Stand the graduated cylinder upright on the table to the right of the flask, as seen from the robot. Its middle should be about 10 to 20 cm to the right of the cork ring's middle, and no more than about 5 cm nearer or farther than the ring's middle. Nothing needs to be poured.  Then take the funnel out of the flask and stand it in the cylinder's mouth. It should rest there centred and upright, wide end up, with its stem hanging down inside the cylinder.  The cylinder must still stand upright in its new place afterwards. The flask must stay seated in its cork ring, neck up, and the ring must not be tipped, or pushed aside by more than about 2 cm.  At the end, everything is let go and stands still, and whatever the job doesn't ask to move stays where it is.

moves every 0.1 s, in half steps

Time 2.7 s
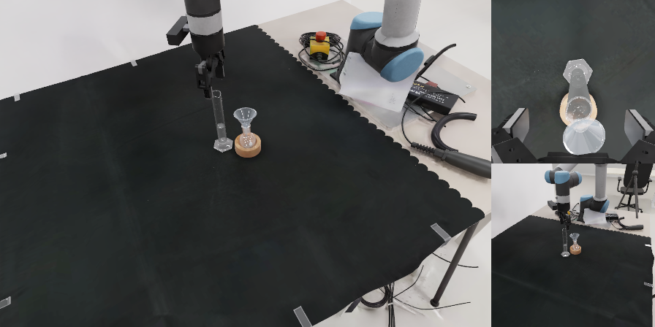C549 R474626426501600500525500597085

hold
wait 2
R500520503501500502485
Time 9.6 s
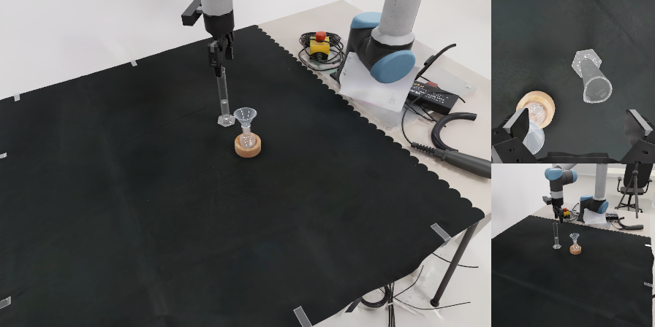C549 R480625446500600499525501597085

R585506354484500500500
R582542359483500498500
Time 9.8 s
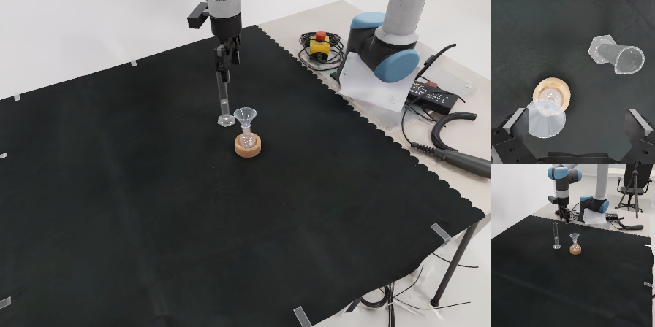C549 R485624437500600496525504597085

R564572392482500499500
R550590421483500498500
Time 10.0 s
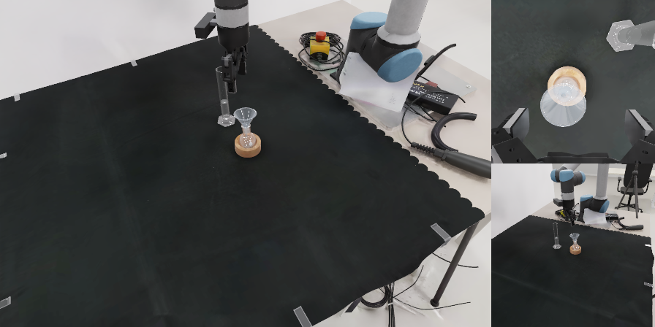C549 R489628430500600492525507597085

R532586451486500499500
R521578472487500497500
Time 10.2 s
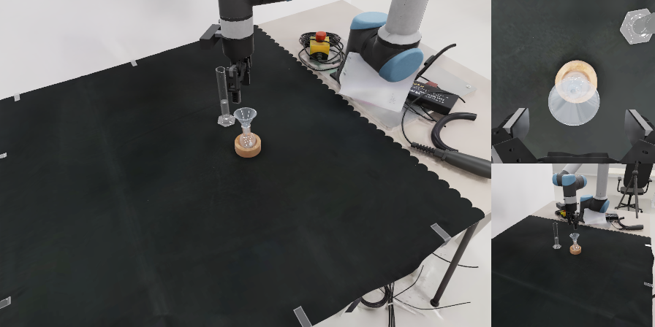C549 R491633426501599489525510596085

R514556486492500499500
R508536494494500499500
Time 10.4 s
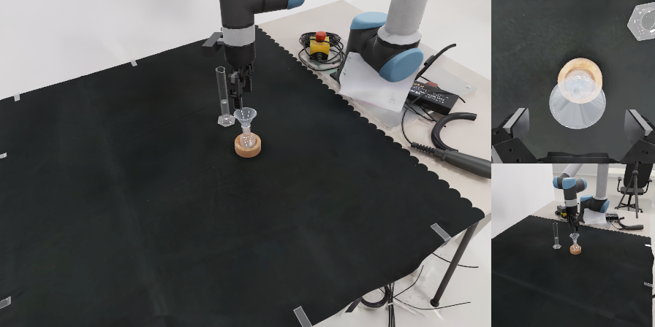C549 R492637425501599487525512596085

R506522498
R503512500
